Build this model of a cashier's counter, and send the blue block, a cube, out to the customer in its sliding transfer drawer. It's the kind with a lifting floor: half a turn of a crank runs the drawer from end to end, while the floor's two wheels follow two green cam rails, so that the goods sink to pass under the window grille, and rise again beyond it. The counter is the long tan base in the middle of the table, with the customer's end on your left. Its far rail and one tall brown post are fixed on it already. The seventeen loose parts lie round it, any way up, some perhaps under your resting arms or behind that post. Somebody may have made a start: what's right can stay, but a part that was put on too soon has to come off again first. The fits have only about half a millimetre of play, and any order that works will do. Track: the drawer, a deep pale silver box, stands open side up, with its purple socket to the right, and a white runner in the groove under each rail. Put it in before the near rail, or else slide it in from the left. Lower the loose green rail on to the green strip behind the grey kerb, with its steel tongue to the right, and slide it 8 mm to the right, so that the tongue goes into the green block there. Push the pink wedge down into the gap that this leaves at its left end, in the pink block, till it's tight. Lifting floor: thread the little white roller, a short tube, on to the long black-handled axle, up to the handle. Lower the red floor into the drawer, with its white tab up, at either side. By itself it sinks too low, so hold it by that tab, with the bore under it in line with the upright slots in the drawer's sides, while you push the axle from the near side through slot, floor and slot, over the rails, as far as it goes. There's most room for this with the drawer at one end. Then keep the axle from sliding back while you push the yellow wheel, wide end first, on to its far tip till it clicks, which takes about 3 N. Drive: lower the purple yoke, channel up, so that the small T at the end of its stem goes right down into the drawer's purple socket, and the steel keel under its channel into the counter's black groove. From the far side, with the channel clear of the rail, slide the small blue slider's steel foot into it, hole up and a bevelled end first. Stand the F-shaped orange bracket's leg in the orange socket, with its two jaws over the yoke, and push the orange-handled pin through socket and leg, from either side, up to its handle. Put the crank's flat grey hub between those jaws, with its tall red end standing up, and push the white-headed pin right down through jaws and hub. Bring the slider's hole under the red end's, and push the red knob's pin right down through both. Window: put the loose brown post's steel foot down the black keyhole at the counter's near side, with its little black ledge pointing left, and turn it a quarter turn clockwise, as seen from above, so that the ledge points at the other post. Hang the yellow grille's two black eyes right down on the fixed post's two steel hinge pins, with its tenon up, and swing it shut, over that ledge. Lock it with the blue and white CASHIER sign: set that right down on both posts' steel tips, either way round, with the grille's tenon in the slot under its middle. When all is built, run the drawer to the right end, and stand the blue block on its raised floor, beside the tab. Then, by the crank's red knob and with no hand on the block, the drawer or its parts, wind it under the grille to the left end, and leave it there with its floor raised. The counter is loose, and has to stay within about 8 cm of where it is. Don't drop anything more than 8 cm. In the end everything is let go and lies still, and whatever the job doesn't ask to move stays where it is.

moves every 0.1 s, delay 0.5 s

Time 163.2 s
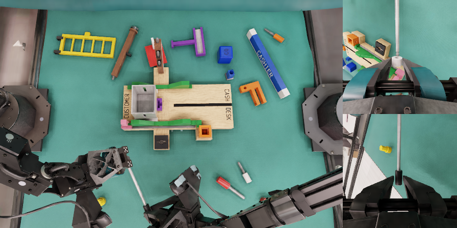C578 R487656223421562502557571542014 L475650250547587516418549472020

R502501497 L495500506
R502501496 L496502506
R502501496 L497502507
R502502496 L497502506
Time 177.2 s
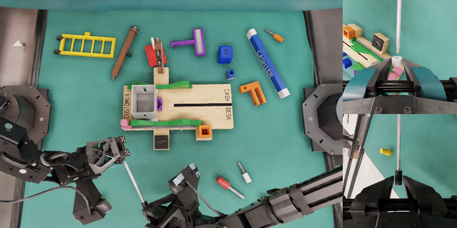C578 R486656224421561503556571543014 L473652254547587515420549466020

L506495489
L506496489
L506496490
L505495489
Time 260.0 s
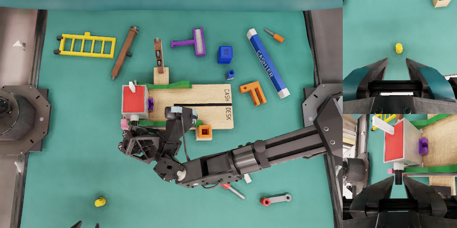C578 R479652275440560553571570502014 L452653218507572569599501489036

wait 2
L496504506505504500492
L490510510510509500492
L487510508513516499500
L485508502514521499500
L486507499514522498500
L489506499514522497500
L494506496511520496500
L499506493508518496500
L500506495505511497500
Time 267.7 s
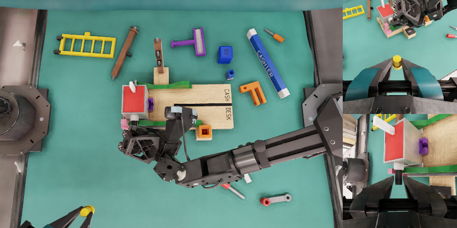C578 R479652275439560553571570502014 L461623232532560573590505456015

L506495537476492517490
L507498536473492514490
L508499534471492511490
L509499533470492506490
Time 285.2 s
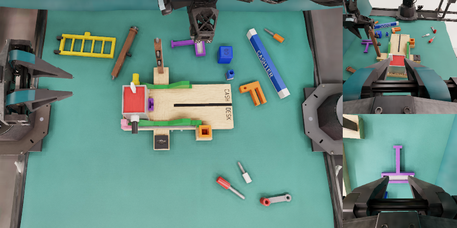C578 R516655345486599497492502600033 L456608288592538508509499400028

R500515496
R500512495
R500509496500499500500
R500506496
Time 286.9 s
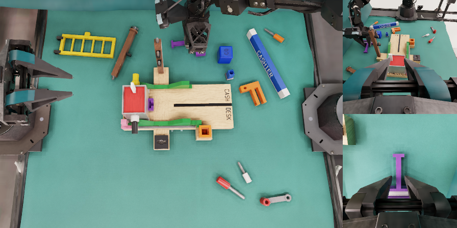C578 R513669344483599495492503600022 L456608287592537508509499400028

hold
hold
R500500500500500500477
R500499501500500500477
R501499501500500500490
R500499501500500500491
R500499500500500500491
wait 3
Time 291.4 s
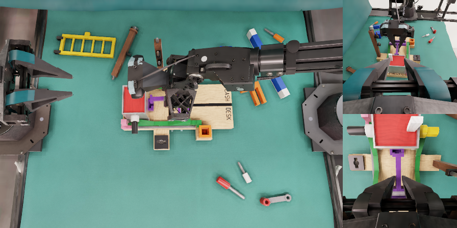C578 R499651293478597498498502600010 L456608287592537508509499400028

R497503500
R497500499
hold
hold
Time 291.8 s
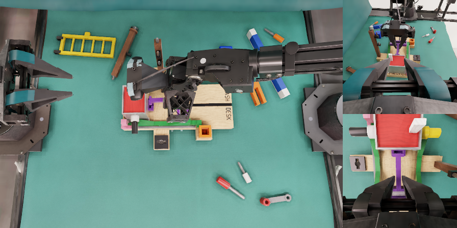C578 R499652293477597497498502600010 L456608287592537508509499400028

hold
hold
hold
hold
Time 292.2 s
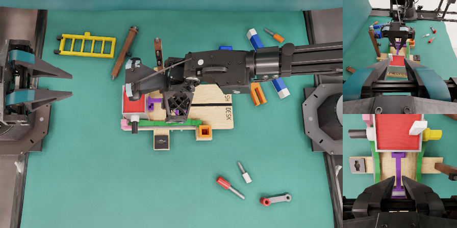C578 R498652293477597498498502600010 L456608287592537508509499400028

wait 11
R502506500
R504512500499501500491
R505514501
R506515501499501499491
R506515501
R505515502500501499491
R504513502499501500491
R502511502499501501491
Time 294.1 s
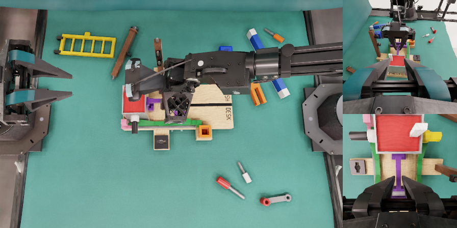C578 R497653292475597498498502600010 L456608287592537508509499400028

R503510502
R504509502
R505510502
R505509502
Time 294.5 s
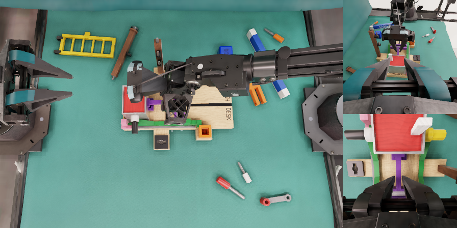C578 R497656292474597497499502600010 L456608287592537508509499400028

R506510502
R506510502
R506509502
R505507503
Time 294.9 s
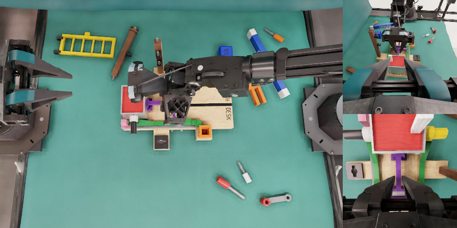C578 R496658292472596497500503600010 L456608287592537508509499400028

R505506502
R505506502
R505505503
R505505502
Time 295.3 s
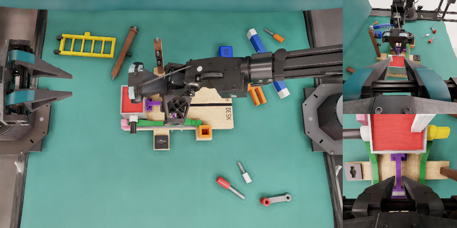C578 R496659292472596497500503600010 L456608287592537508509499400028

R505505502
R504503501
R503502500
R503502500
R502501501
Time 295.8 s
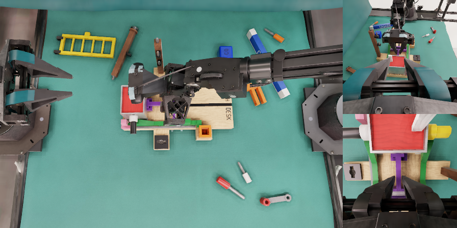C578 R496660292473596497500503600010 L456608287592537508509499400028

R500500501
hold
hold
hold
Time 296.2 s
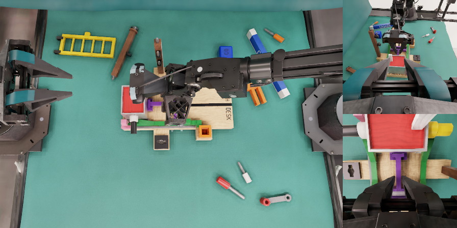C578 R497660292473596497500503600010 L456608287592537508509499400028

hold
R502501500
R505502501
R505502501501500500491
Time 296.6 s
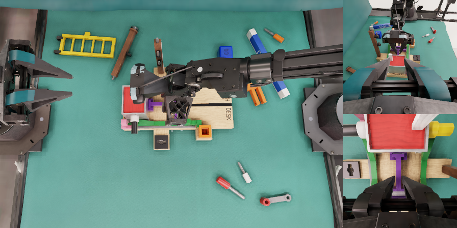C578 R497661292474596497500503600010 L456608287592537508509499400028

R503501501
R501500501
R500501500
hold
R499501500
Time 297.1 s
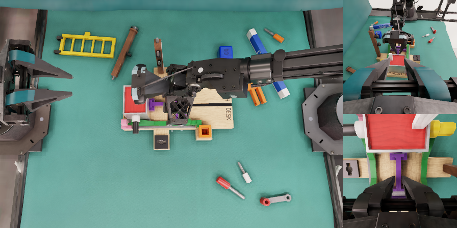C578 R498662293475597497500503600010 L456608287592537508509499400028

hold
hold
hold
hold
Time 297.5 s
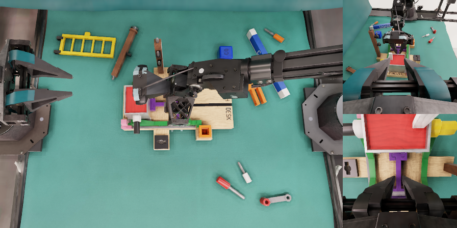C578 R499662293475597497500503600009 L456608287592537508509499400028

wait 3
R502500500
R506500499
R507500498
R507500499
R513498498
R519496497501500498491
R526497498
R529499499
R530499498
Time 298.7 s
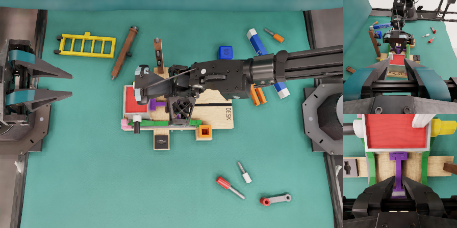C578 R499662293473596497500503600010 L456608287592537508509499400028

R530499499
R530499499
R531500499
R531500499
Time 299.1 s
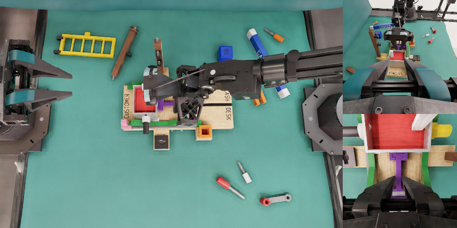C578 R506662293475597498500502600010 L456608287592537508509499400028

R531500499
R531500499
R531500498
R523500500499501500491
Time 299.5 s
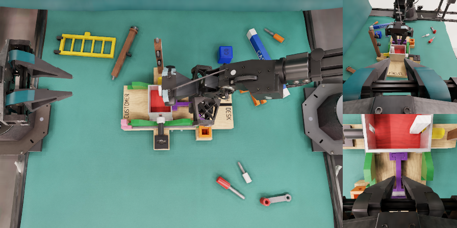C578 R515662293475597499500501600010 L456608287592537508509499400028

R514500501
R506499501
R503500500
R502500500
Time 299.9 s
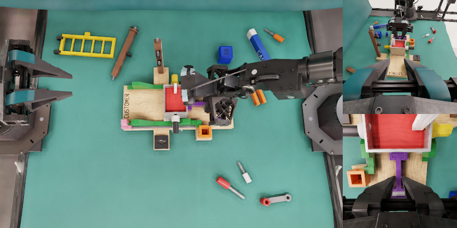C578 R526662293475597499500501600009 L456608287592537508509499400028

hold
R502500500
hold
hold
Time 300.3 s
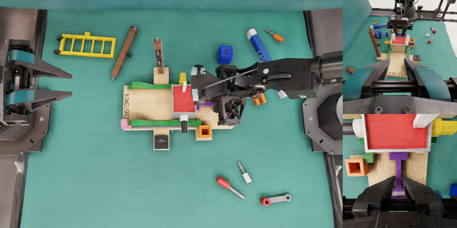C578 R530663293475597498500502600009 L456608287592537508509499400028

hold
hold
hold
hold
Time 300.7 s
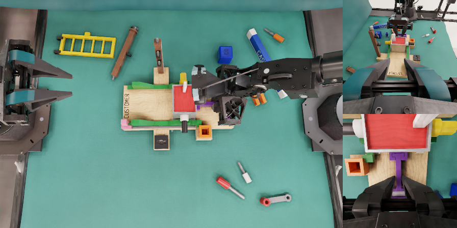C578 R530662293474597498500502600009 L456608287592537508509499400028

hold
hold
R500499500500500501521
R500500500500499501521
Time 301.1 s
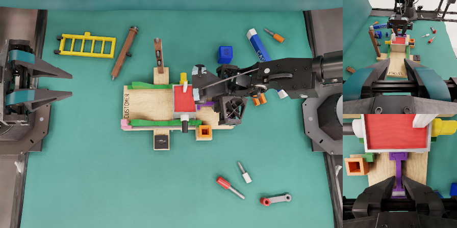C578 R530662293475597498500502600009 L456608287592537508509499400028

R499499501500499501515
R497499501
R498498500
R498498500
R498499500
R497494500501500502500
R496490500501500503500
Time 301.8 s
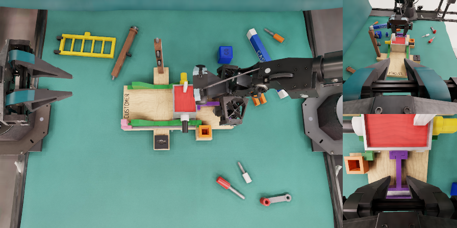C578 R531663293475597498500503600029 L456608287592537508509499400028

R498486501
R501485500
R496479501500500503500
R490474502500501504500
R496479515501499497500
R505485527503496490500
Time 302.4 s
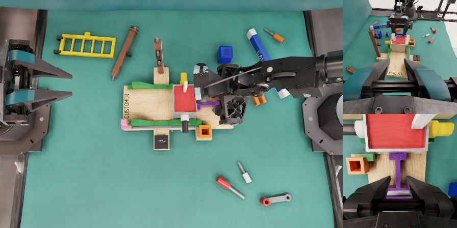C578 R530661293473596498500502600029 L456608287592537508509499400028

R520493545503493483500
R528498555502491479500
R536501553500492480500
R539502545499493482500
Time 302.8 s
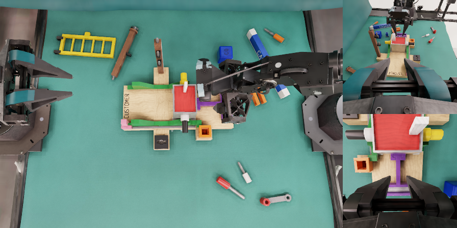C578 R530655294471596498499501600029 L456608287592537508509499400028

R525502525499496489500
R510501510499498494500
R500501502
R498501501
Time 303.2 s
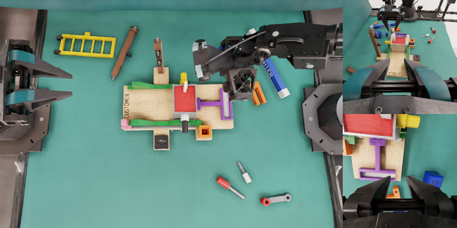C578 R537652309490599500489499599029 L456608287592537508509499400028

R498501501
R497500501
R498500501
hold
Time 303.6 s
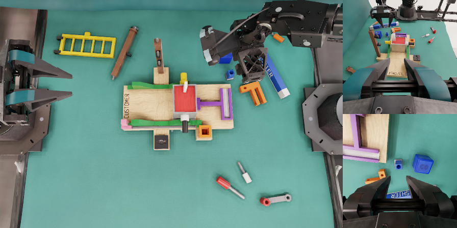C578 R546652317502600498485502599029 L456608287592537508509499400028

hold
hold
hold
R503516496499498498500
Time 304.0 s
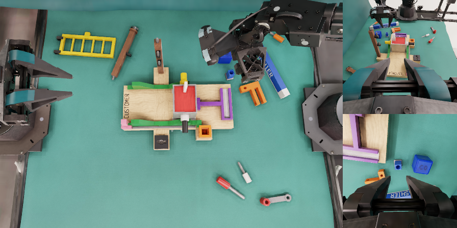C578 R546653318503600498484502599029 L456608287592537508509499400028

R508532494497497496500
R506534495498496497500
R502527496499496500500
R501520497
R503518496
R503515496500499500500
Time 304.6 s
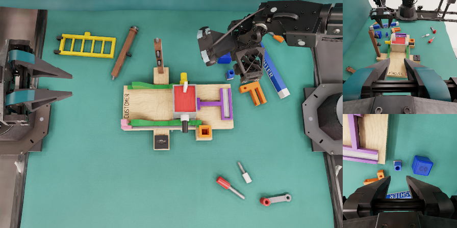C578 R546655318504600498483503599029 L456608287592537508509499400028

R502512497
R501509496500499500500
R502507497
R503505496
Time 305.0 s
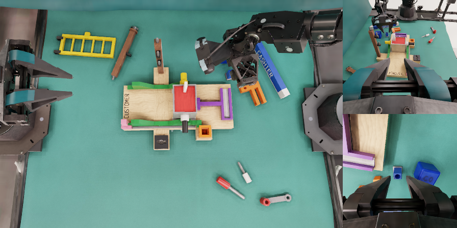C578 R545664318504600498479503598029 L456608287592537508509499400028

R504504496
R504503496
R505503496
R504502496
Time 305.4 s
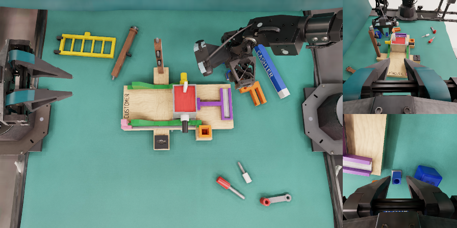C578 R544666318502600498479502598029 L456608287592537508509499400028

R502501498
hold
hold
hold
R500500500500500501471
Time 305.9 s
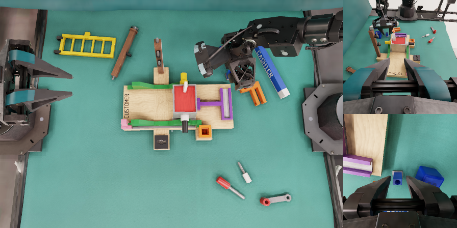C578 R545667317503600498478502598029 L456608287592537508509499400028

R500500500500500501471
R500499500500500501483
R500499500500501501483
R499499500500501501483
hold
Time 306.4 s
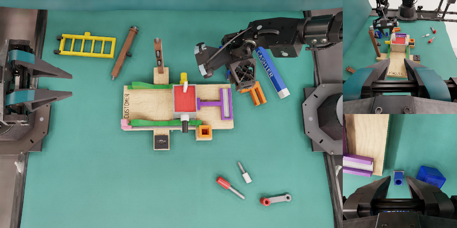C578 R545667317503600498478503598023 L456608287592537508509499400028

hold
hold
hold
hold
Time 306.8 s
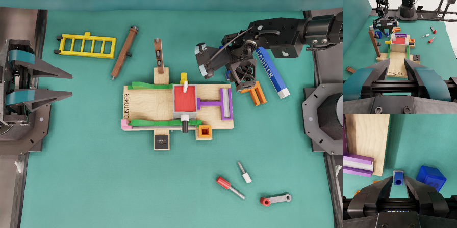C578 R545667317503600498478502598018 L456608287592537508509499400028

R493482502501501502490
R487464504502502503490
R486468495501508502490
R487480485500513499490
R489493484500510498490
R489497489500506500490
R491500495500504501490
R492503496500504500490
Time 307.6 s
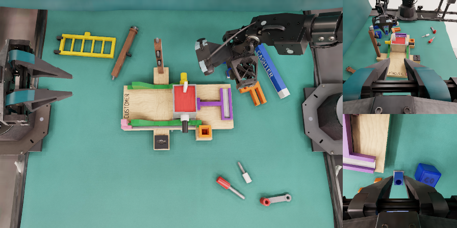C578 R544662317502600498482502598018 L456608287592537508509499400028

R490503497501504501490
R490503496501503501490
R491501499
R493501500
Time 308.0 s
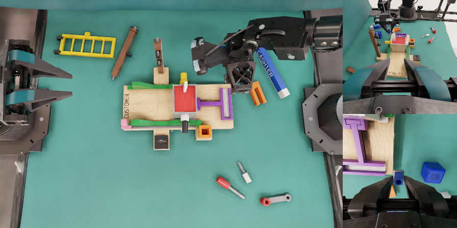C578 R542659312503600497494503600018 L456608287592537508509499400028

R493500502
R494500501
R494500501
R494500501
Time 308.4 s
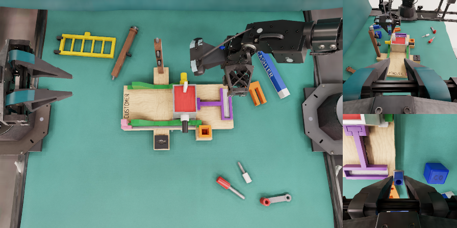C578 R541660311502600497499503600018 L456608287592537508509499400028

R495500501
R497500501
R498500501
hold
hold
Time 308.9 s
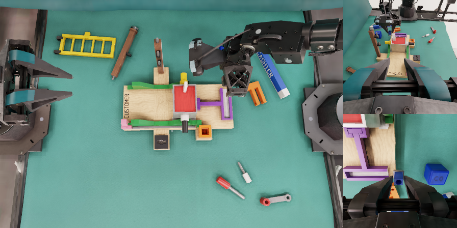C578 R540660311502600497499503600018 L456608287592537508509499400028

hold
R501500498
R501500496
R502500495499500500490
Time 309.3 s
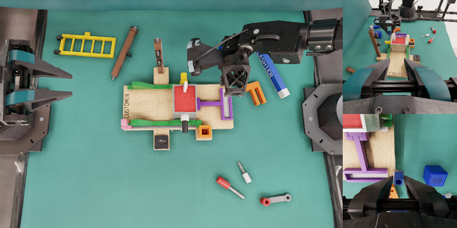C578 R539660311502600498499502600018 L456608287592537508509499400028

R503500494
R504500494
R504500494
R504500494
R505500494
R505500494
R505500494
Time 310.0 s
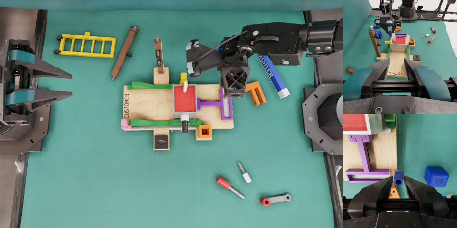C578 R539660310502600497499503600018 L456608287592537508509499400028

R506500494
R506499494
R505499494
R504499493
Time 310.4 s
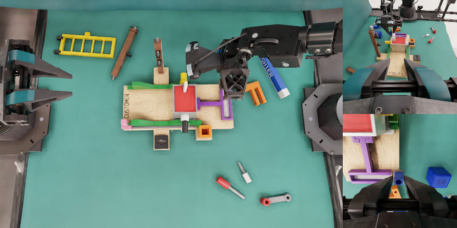C578 R538660308502600497499503600018 L456608287592537508509499400028

R504499493
R505499493
R505499493
R504499493
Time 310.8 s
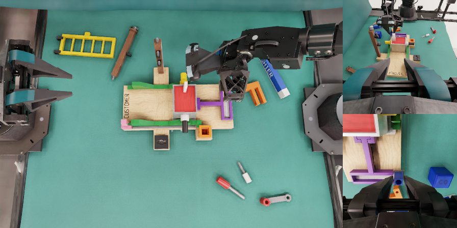C578 R539660308502600497500503600018 L456608287592537508509499400028

R504499493
R504499494
R504499493
R503501494
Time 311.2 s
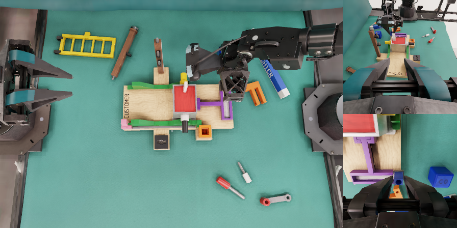C578 R539660308502600497500503600018 L456608287592537508509499400028

R502501494
R502501494
R502501494
R502502494
R501502494
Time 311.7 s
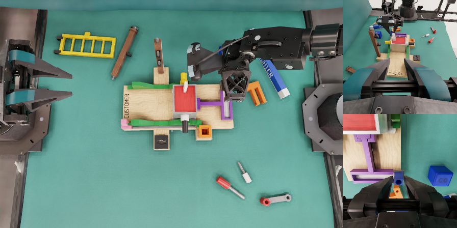C578 R539660307501600498500502600018 L456608287592537508509499400028

R501501494
R501502494
R501501494
R502501494
R503501497
R505501500
R505501502500500499490
R505501504
R502500505
R502499507
R501499506
R502500505
R501499505
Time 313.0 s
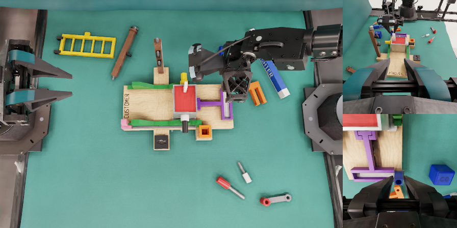C578 R540660307502600497500503600018 L456608287592537508509499400028

R502500504
R502500504
R501499505
R501499504
R501500505
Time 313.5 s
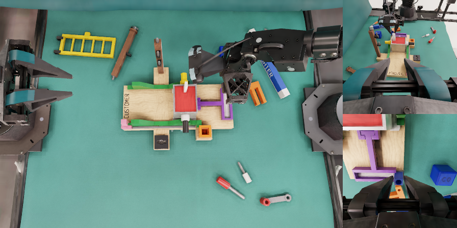C578 R540660306502600497499503600018 L456608287592537508509499400028

R501500505
R501500505
R501499504
R501499504
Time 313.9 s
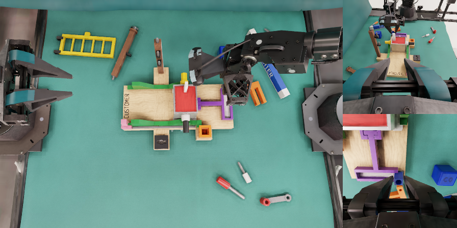C578 R540660305502600497498503600018 L456608287592537508509499400028

R501499506
R501499507
R501500507
R500500507
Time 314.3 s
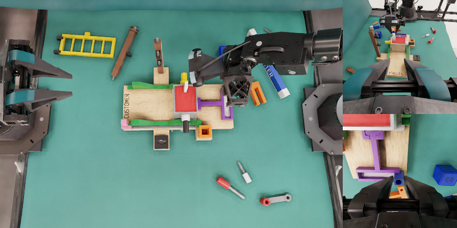C578 R540660304502600497498503600018 L456608287592537508509499400028

R500499507
R501499507
R501499506
R500499505
R500500504
R500500502
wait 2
